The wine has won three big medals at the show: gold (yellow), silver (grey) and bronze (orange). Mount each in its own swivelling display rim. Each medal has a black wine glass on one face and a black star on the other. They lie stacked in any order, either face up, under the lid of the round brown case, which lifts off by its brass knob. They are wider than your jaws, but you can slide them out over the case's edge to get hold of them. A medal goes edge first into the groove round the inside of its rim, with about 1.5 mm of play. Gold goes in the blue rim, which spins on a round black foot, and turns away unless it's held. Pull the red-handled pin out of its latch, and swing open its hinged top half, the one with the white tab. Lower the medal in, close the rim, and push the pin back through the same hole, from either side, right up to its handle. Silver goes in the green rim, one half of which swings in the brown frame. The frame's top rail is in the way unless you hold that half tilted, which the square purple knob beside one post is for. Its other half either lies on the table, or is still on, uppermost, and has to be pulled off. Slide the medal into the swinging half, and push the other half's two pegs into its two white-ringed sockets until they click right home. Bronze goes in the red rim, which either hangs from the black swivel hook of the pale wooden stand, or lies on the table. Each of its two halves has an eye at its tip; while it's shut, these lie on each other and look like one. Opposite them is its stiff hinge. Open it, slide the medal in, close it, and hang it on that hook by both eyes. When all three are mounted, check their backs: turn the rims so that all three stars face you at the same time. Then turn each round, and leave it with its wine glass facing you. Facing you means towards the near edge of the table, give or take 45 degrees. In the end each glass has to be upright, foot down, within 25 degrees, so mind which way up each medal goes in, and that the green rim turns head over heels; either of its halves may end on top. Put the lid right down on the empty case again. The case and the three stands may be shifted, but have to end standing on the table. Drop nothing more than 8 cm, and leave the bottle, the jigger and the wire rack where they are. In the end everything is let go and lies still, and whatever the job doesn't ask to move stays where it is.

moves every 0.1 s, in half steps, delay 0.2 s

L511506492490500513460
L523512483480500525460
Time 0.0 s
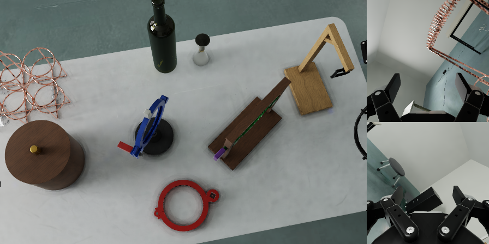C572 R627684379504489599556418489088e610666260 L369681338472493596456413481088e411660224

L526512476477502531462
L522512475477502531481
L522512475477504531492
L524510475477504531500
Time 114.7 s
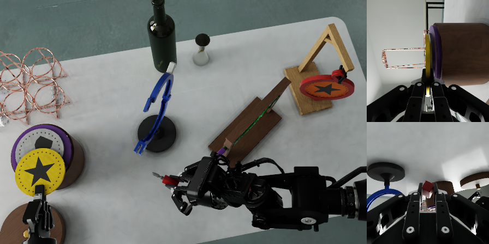C572 R497728285433571522458488410021e599663267 L419721281487510599499401510007e433681164

L503452478
L512446486492506487494
L525448498486512474494
L535448511486516472494
L536458517484514471494
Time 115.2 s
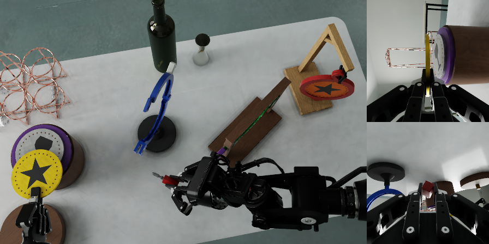C572 R497728285433571522458488410021e599663267 L420712279489514598491401513007e430676160

L535460521484514471494
L535460523484512471494
L533460523484512473494
L533458523484512473494
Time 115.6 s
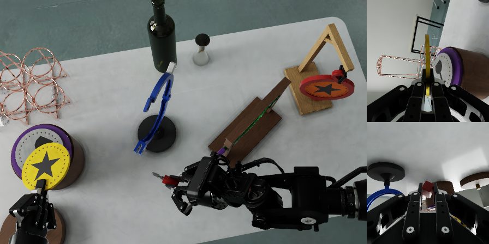C572 R497728285433571522458488410021e599663267 L427704283503527596470408526007e424669160

L531460523482510473494
L533460525482508473494
L533458525481508475494
L533456525481508475494
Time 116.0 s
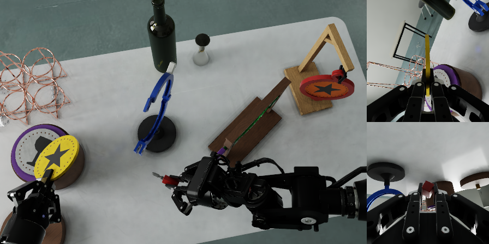C572 R497728285433571522458488410021e599663267 L434698287516538591453421540007e417667166

L531454525480508475494
L529454525480508475494e455460560
L527452524479506477494e454448562
L523456522477504478494
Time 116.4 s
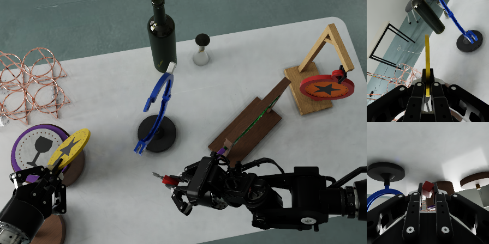C572 R497728285433571522458488410021e599663267 L441690291530547583441440554007e410665176

L523456522479504481494
L523458522481504481494e477460557
L512472516491502491494e483464532
L493486509
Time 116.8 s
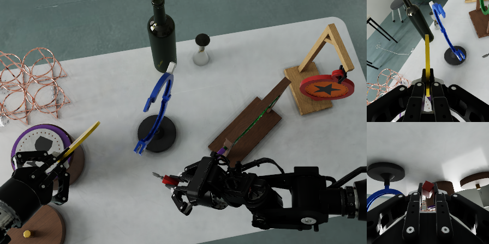C572 R497728285433571522458488410021e599663267 L447683294541554573434462565007e404658188

hold
hold
hold
L502512512506508513494
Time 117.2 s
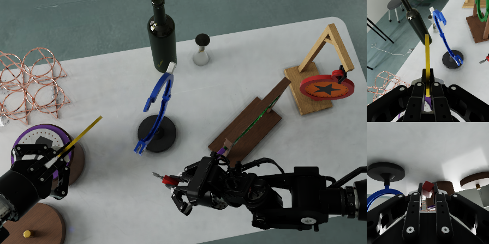C572 R497728285433571522458488410021e599663267 L448680296542555572434464566007e402654192

L504522525512516526494
L505520533516518531494
L507520537516518531494e493474535
L507522535516520529494e493470535
L495516536517518533494
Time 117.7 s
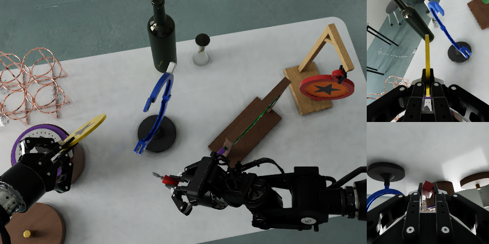C572 R497728285433571522458488410021e599663267 L448685300540557572449449569007e402653196

L497520534515518533494
L505524531516520531494
L507524531516520529494e502494531
L508526529514520528494e501490533
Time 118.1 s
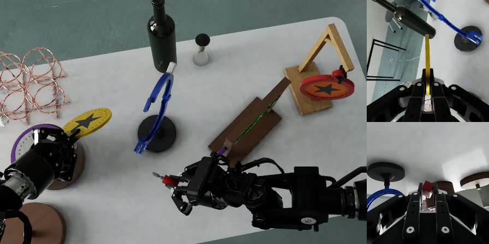C572 R497728285433571522458488410021e599663267 L448691307536558573473432568007e402651202

L502520531516520531494
L503520531516520531494
L508526526516520529494
L511524524516520529494
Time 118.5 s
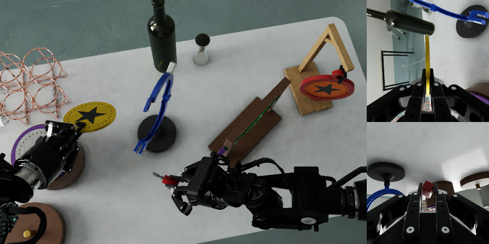C572 R497728285433571522458488410021e599663267 L448697313533558574499422562007e402650208

L511526522514520530494e506498527
L511524522514520528494e506496529
L509518524516520529494
L511520522514520530494
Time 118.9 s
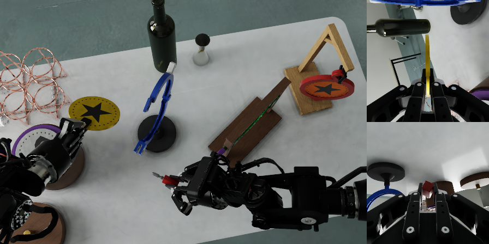C572 R497728285433571522458488410021e599663267 L449702317531558575526418552007e404652213

L516522517514520530494
L516520517514520528494
L516520513514522528494
L518518513514522530494
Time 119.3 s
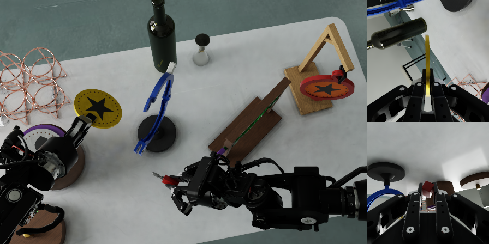C572 R497728285433571522458488410021e599663267 L451707321529557577551423538007e405653217

L521516511514520530494
L523514511514520528494
L523512509516522529494
L523512506516522529494
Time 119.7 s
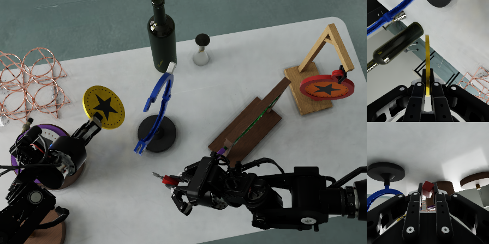C572 R497728285433571522458488410021e599663267 L454711323528556578572434522007e407654220

L528508502514520528494
L530504502514520528494
L536500499516522529494
L537498497516522529494
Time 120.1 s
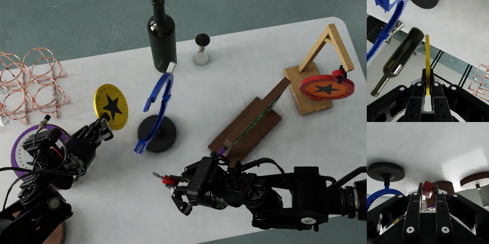C572 R497728285433571522458488410021e599663267 L458713324528553580587450503007e409655223

L542494492516522527494
L544490490518522527494
L553486486516524527494
L557480482517524525494
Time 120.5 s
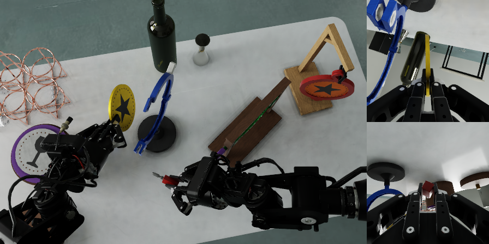C572 R497728285433571522458488410021e599663267 L465713322530550581594470484007e410654226

L538484489512514514494
L530488490509510509494
L530486488508510511494
L537484485509512509494
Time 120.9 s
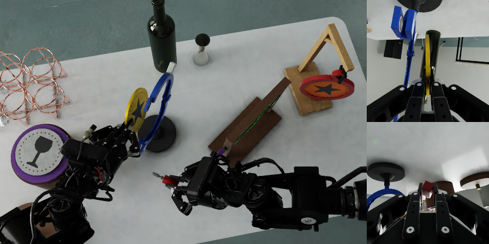C572 R497728285433571522458488410021e599663267 L473710319533547582594487470007e411654228

L530488488507510509494
L522492491505508507494
L515494496503504505494
L510502498504502503494
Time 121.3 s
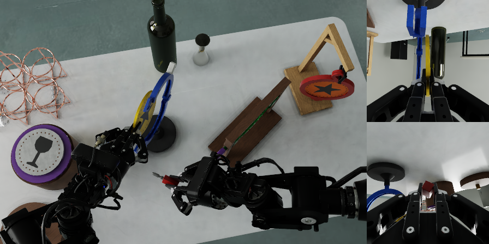C572 R497728285433571522458488410021e599663267 L479708317535545582593495463007e411653229

L513506496504504503494
L513510494501504504494
L511510496503504505494
L513510496503504505494
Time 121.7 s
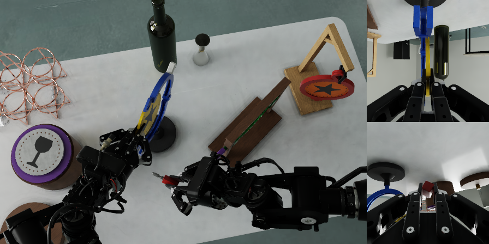C572 R497728285433571522458488410021e599663267 L481708316536544582592498460007e412654229

L507508497
L504502499
hold
hold
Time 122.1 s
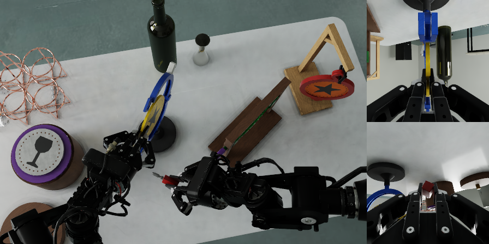C572 R497728285433571522458488410021e599663267 L483710315537544582591501459007e413655230

L502502502
L502502502
L502508500
L502512500
L502514500
L502514500
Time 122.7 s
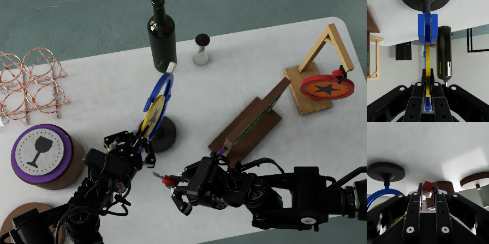C572 R497728285433571522458488410021e599663267 L483710316537544582591501459007e413655230

L502516500
L500514500
L500514500
L502514500
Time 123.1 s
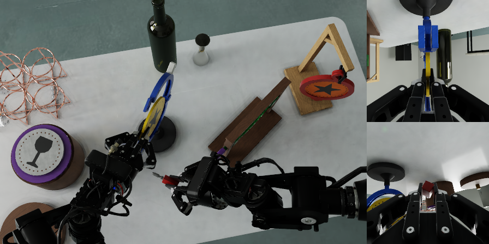C572 R497728285433571522458488410021e599663267 L483713316537544582591501459007e414657230

L502512500
L502512500e501516492
L500514500e501518490
L500514500
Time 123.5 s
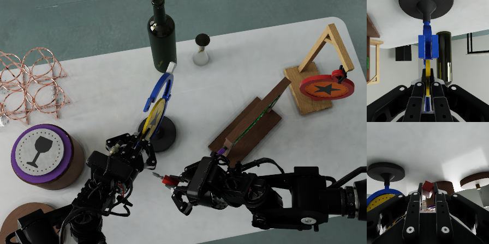C572 R497728285433571522458488410021e599663267 L483716316537543582591502459007e414658230

L500506500
hold
hold
hold
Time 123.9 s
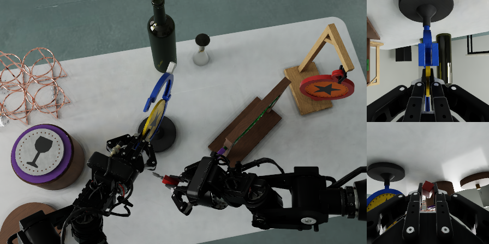C572 R497728285433571522458488410021e599663267 L483718315537544582591501459007e415660229

L500500500500500498514
L500500500500500498514
L500500502500500500511
hold
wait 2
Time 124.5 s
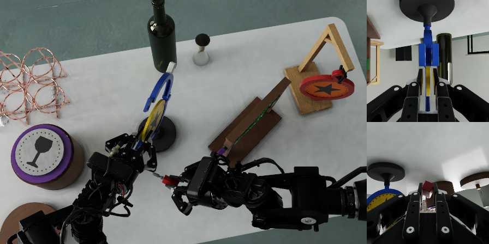C572 R497728285433571522458488410021e599663267 L483718315537543582591501459019e415660230

hold
L502496502487500506500
L503492505472502512500
L504478511472502514500
L502478512471500516500
L504480511471502516500
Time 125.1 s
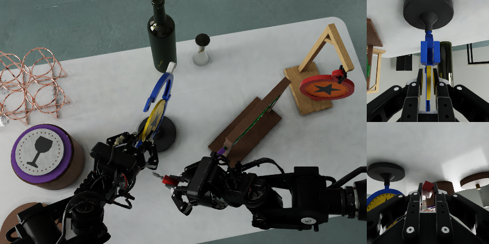C572 R497728285433571522458488410021e599663267 L483718316534557575591500458019e416656233

L508480513471502516500
L506482515471500516500
L510482518471502516500
L510484518471502516500
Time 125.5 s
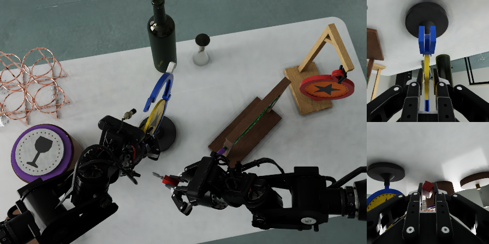C572 R497728285433571522458488410021e599663267 L483716317527576559591500458019e420649241

L510486516471500516500
L510490512485500508500e542460533
L507492509e516470513
L497496504
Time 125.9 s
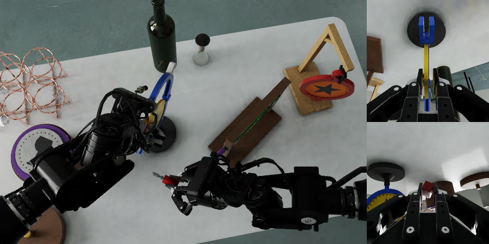C572 R497728285433571522458488410021e599663267 L485714319519589541591500458019e429643250

hold
hold
hold
hold
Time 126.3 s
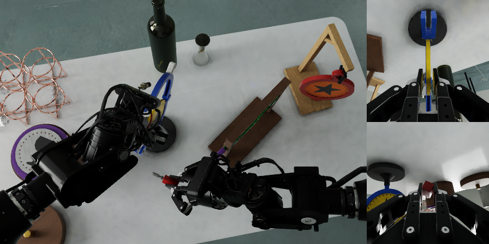C572 R497728285433571522458488410021e599663267 L485713320519589541590501457019e431640251

L500500500500500502480
L500500500500500502480
L502500500500500500491
L500500500500500500494
L500500500500500500494
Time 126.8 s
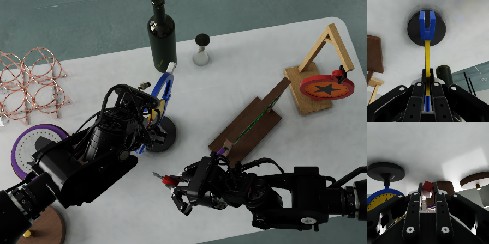C572 R497728285433571522458488410021e599663267 L485713320518589541591501458007e431640251

L500500500500500500494
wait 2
L499494496515500494494
L495486491528500488494
L490490486531500482494
L490498486531500482494e448512456
L490508486531498484494e458516459
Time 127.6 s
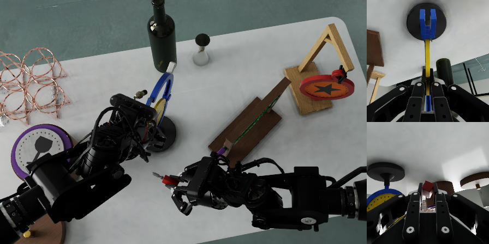C572 R497728285433571522458488410021e599663267 L485712319523582552590502457007e425641247

L490510486531498484494
L492516487531500484494
L492518487531500484494
L494520487522498487494
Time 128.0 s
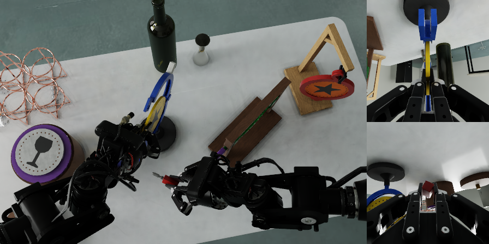C572 R497728285433571522458488410020e599663267 L484712318532563571591502458007e417646239

L494520489514498490494
L495518495513500492494
L497518495513500494494
L497514495507498497494
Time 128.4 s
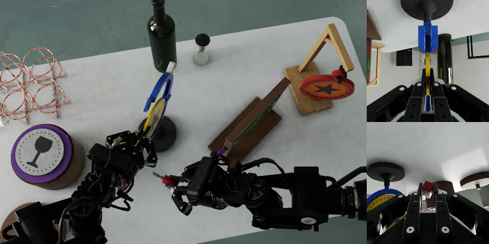C572 R497728285433571522458488410020e599663267 L483714316536548580591501458007e415653234

L498508498
L498506498
L498504498
L498504498
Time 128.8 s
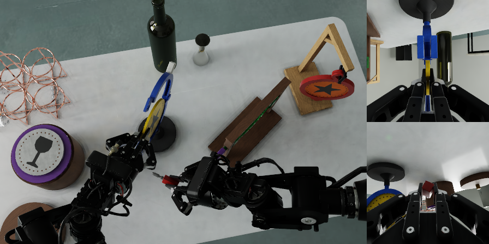C572 R497728285433571522458488410020e599663267 L483716316537543582591501458007e415656233

L498504498
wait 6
L500500500500502500530
L500500500500502500530
L500498502502500500522
L499498504502500498506
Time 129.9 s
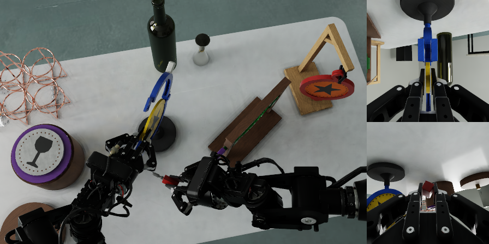C572 R497728285433571522458488410020e599663267 L483716315537544582591501458021e415656233

L500498502
hold
hold
L491486478
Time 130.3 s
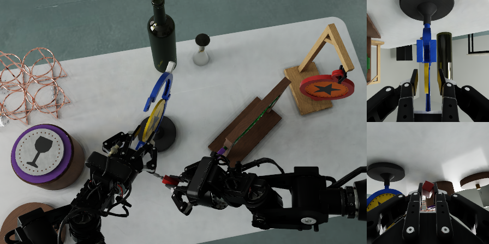C572 R497728285433571522458488410020e599663267 L483716315538543582591501458036e414656232

L480474457
L472452459495504503500
L467432475491508505500
L484402514491510505500
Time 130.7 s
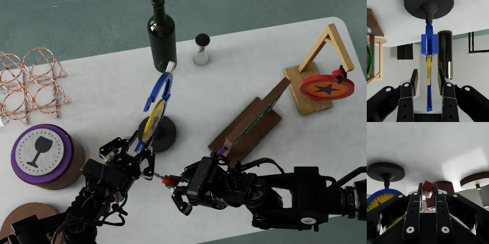C572 R497728285433571522458488410020e599663267 L481713310539544581590500457036e412652229

L498392540487510506500
L520384556487508506500
L530390559485504506500
L545404563481500507500
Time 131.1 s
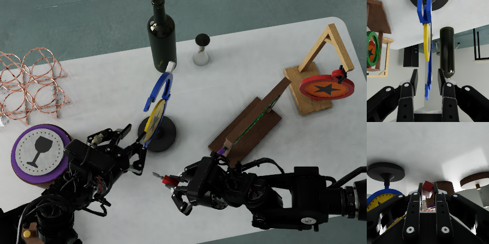C572 R497728285433571522458488410020e599663267 L480696312542555573587497451036e409638228

L552412569478498511500
L549460566477494517500
L540504559481492519500
L529522535486496514500
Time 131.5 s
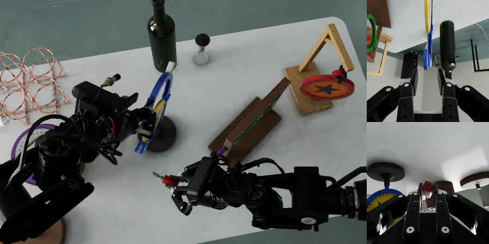C572 R497728285433571522458488410020e599663267 L486681324536569563589495454036e418628240

L525524524495500505500
L515530522
L511534518498500502500e528496516
L510528516e526492514
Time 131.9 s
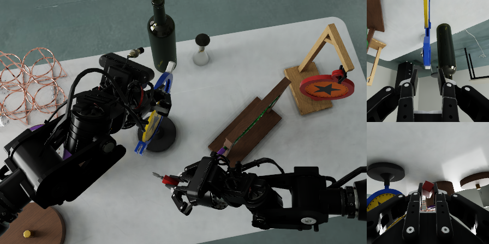C572 R497728285433571522458488410020e599663267 L490684332528576558591499458036e430627249

L508506511
L507508507
L505510509
L507514509
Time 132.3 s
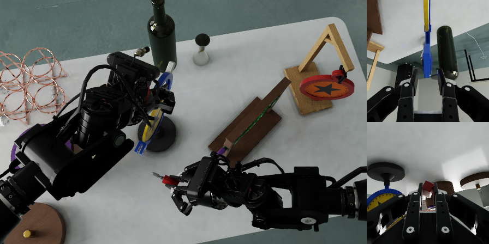C572 R497728285433571522458488410020e599663267 L491688334527577558591499458036e433627252

L507514509
L507514509
L507514509
L505510505
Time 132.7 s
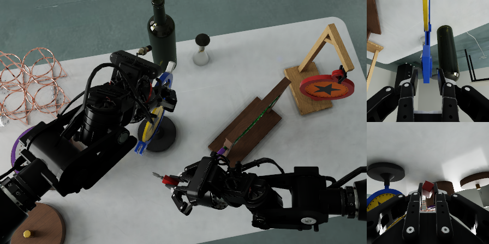C572 R497728285433571522458488410020e599663267 L492691336527577558591500458036e435628253

L504506501
hold
hold
hold
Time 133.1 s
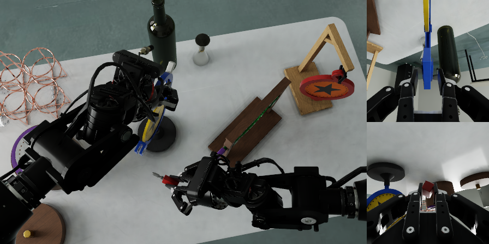C572 R497728285433571522458488410020e599663267 L493692337527577558591499458036e436629253

hold
L500500500498498500476
L500500502498498502476
L500498502500498502484
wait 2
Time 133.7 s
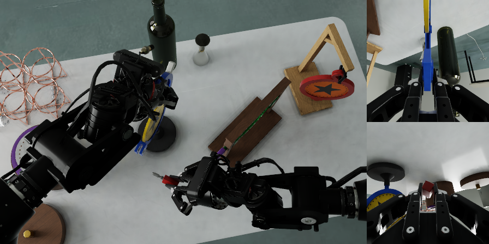C572 R497728285433571522458488410020e599663267 L493692337527577557591499458015e437629254

hold
L490506474507500497500
L479512450513500494500
L466526440513498494495
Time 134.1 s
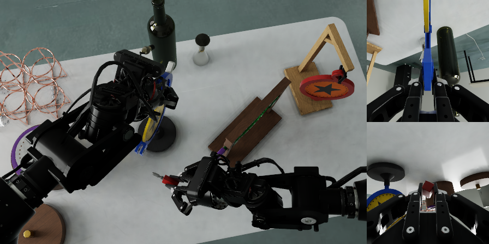C572 R497728285433571522458488410020e599663267 L493692337527577558591500458014e435629253

L464536442511498494509
L466546442511498494500
L468552445511498494500
L475556452509500493500e468522471
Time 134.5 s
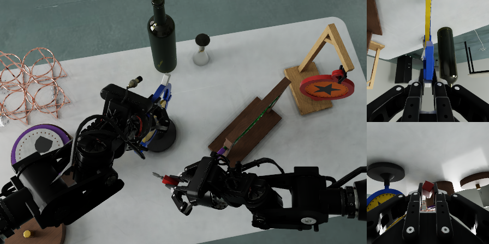C572 R497728285433571522458488410020e599663267 L489696326530568567591500458014e424632246

L482552461507500495500e481518481
L486540472507500497500
L490524482
L492526487500498498500
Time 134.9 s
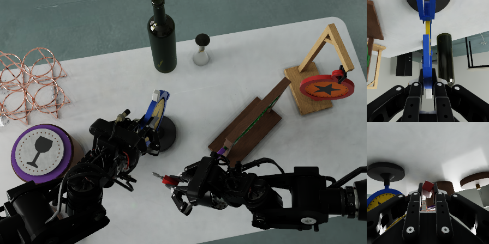C572 R497728285433571522458488410020e599663267 L485705318533561572591500458014e418637241

L493522491504498499500
L492528489
L493524491502500498500
L495520493
